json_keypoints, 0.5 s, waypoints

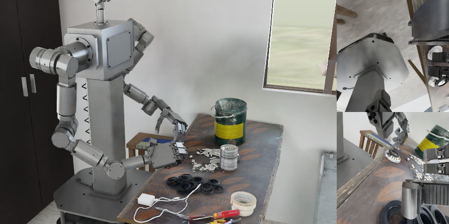R 367 -99 102, -28 80 -53, -96 -21 19, 78, tips -59 -49 146, -82 -138 145, -58 -158 143, -5 -90 64. L 246 199 50, -49 -50 -71, 87 -24 -44, 100, tips -59 61 142, -82 170 130, -64 203 126, -11 105 33. Camera 951 -1673 926, -33 88 -34, 94 35 0
{"right": {"points": [400.8, -195.3, 165.4, 414.3, -89.0, 92.4, 320.0, -109.7, 111.0], "thumb": [-59.1, -48.6, 146.4], "index": [-81.6, -137.6, 145.2], "middle": [-58.4, -158.2, 143.1], "ring": [-5.5, -90.1, 64.4]}, "left": {"points": [304.8, 260.0, 135.4, 297.5, 185.4, 24.2, 193.6, 213.6, 76.6], "thumb": [-59.4, 61.2, 141.9], "index": [-81.6, 169.9, 130.2], "middle": [-63.8, 203.0, 125.8], "ring": [-10.8, 104.6, 32.9]}}

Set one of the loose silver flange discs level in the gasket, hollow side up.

{"right": {"points": [402.7, -196.9, 166.0, 417.9, -90.6, 92.4, 320.9, -111.4, 111.6], "thumb": [-58.7, -49.2, 146.1], "index": [-81.2, -136.8, 145.0], "middle": [-58.0, -157.5, 143.0], "ring": [-5.5, -89.9, 63.8]}, "left": {"points": [296.8, 264.6, 134.4, 288.2, 191.4, 22.5, 185.1, 219.1, 76.1], "thumb": [-58.9, 60.7, 142.0], "index": [-81.7, 170.0, 130.2], "middle": [-63.5, 202.4, 126.0], "ring": [-11.0, 104.6, 32.3]}}
